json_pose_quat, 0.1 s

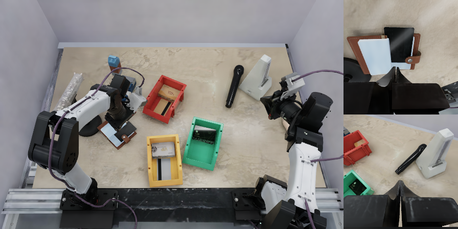R 298 -307 226, 87 41 -28, 42 -91 -1, 0. L 269 221 55, 12 -10 -99, -70 -72 -1, 0. Camera -163 15 958, 48 0 -88, 0 -100 0
{"right": {"position": [0.298, -0.307, 0.226], "rotation": [0.136, -0.781, -0.169, -0.586], "gripper": 0.000}, "left": {"position": [0.269, 0.221, 0.055], "rotation": [0.023, 0.924, -0.375, 0.073], "gripper": 0.000}}

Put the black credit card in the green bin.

{"right": {"rotation": [0.137, -0.781, -0.169, -0.585]}, "left": {"position": [0.266, 0.219, 0.059], "rotation": [0.033, 0.924, -0.374, 0.076]}}
